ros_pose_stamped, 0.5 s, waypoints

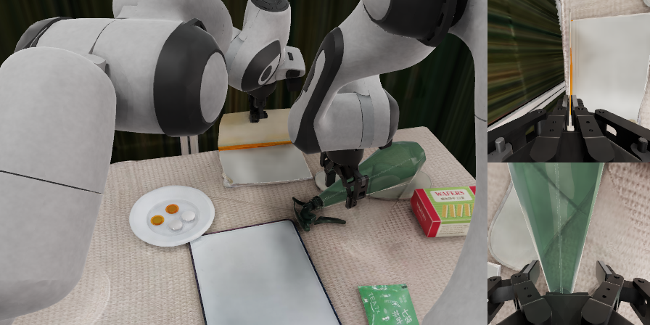R 517 -285 36, 1 -5 -100, -97 -25 0, 70. L 714 -134 132, 34 -1 -94, -94 4 -34, 3. Camera -184 72 726, 77 -15 -62, -20 -98 0
right_pose: {position: {x: 0.5174, y: -0.2851, z: 0.0356}, orientation: {x: 0.789, y: -0.614, z: 0.022, w: 0.017}}
right_gripper: {position: 0.0701}
left_pose: {position: {x: 0.7144, y: -0.1342, z: 0.1315}, orientation: {x: -0.683, y: 0.710, z: -0.122, w: 0.123}}
left_gripper: {position: 0.0030}

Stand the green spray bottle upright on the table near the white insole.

right_pose: {position: {x: 0.5248, y: -0.2824, z: 0.0290}, orientation: {x: 0.789, y: -0.613, z: 0.023, w: 0.015}}
right_gripper: {position: 0.0115}
left_pose: {position: {x: 0.7135, y: -0.1330, z: 0.1300}, orientation: {x: -0.683, y: 0.710, z: -0.121, w: 0.121}}
left_gripper: {position: 0.0001}
